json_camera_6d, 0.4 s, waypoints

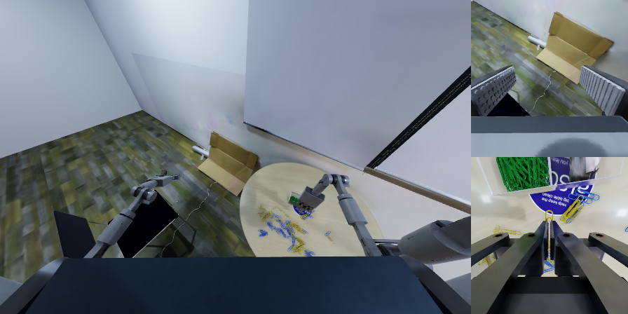R 413 333 834, -4 72 70, 82 42 -39, 2. L -428 126 901, 3 -8 100, 100 -2 -3, 81. Base. Camera 904, -1 -71 -70
{"right": {"position": [0.413, 0.333, 0.834], "rotation": [0.575, -0.555, 0.601, 0.817, 0.423, -0.391], "gripper": 0.002}, "left": {"position": [-0.428, 0.126, 0.901], "rotation": [-0.021, -0.997, -0.075, 0.999, -0.019, -0.030], "gripper": 0.081}, "base": [0.000, 0.000, 0.000]}

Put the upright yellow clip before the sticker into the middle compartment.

{"right": {"position": [0.468, 0.284, 0.862], "rotation": [0.473, -0.776, 0.417, 0.872, 0.346, -0.345], "gripper": 0.000}, "left": {"position": [-0.428, 0.126, 0.901], "rotation": [-0.019, -0.997, -0.073, 0.999, -0.017, -0.029], "gripper": 0.081}, "base": [0.000, 0.000, 0.000]}
